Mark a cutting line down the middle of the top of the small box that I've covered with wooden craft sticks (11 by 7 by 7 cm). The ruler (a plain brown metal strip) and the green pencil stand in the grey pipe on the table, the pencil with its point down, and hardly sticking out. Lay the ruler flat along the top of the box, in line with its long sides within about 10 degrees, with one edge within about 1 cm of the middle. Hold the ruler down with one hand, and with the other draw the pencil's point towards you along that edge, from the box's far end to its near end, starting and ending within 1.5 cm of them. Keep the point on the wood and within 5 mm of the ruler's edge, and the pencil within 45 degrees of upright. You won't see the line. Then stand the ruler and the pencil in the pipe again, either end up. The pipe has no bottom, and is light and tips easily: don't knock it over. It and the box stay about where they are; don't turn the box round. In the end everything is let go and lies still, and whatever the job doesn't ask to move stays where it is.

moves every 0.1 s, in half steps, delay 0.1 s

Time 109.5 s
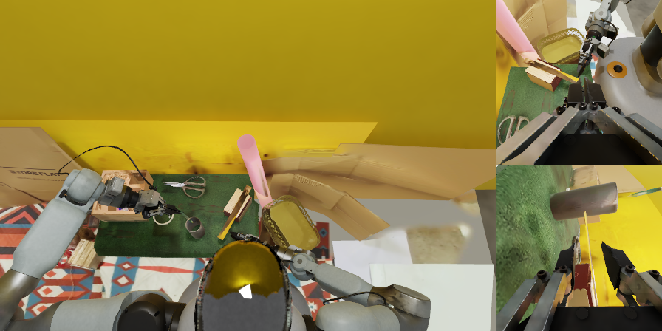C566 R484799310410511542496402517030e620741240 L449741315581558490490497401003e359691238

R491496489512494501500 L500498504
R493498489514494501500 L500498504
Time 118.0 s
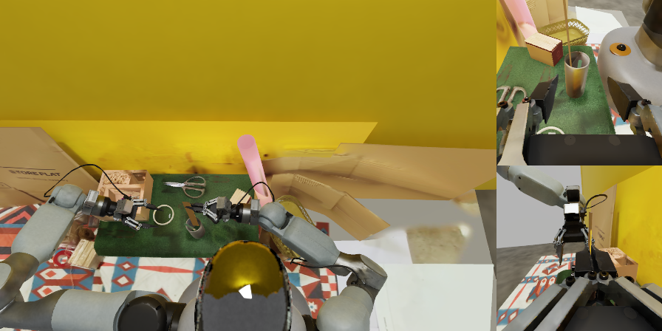C566 R447748323401490510509509599002e595756262 L424767318589545490490498401059e359687249

R500552504
R500546500494500499499
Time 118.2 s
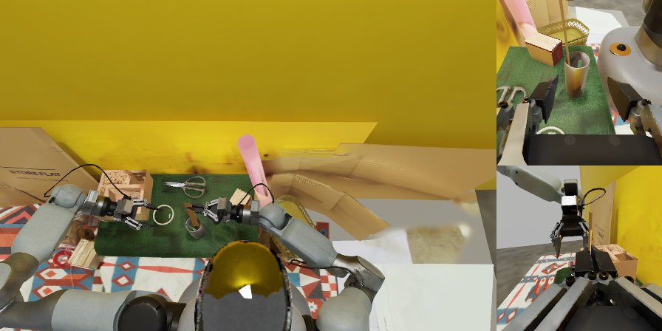C566 R447754324401490511510510599002e594757262 L424767318589545490490498401059e359687249

R500544498
R500552498494498499499
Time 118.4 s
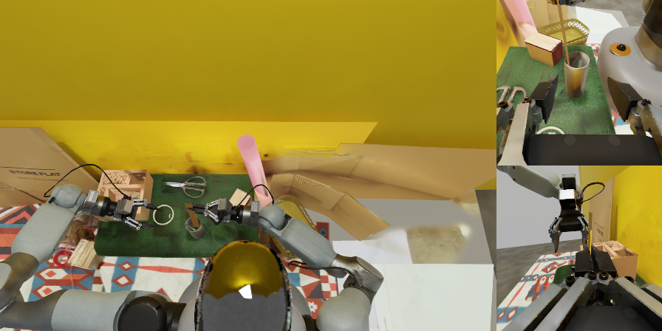C566 R447757324401490511510511599002e593758261 L424767318589545490490498401059e359687249

R500548498
R500526498496500500524
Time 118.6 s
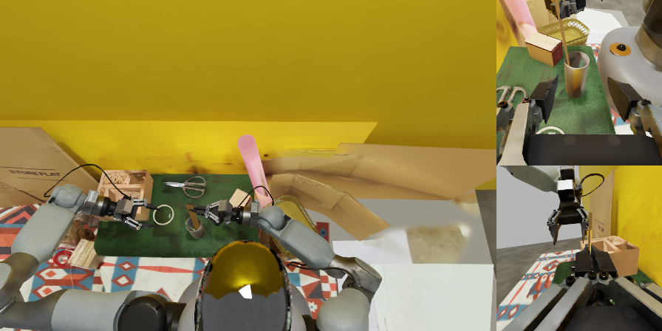C566 R447761325401491510509512599002e592759261 L424767318589545490490498401059e359687249

R500514496498500500524
R498504496500500500520
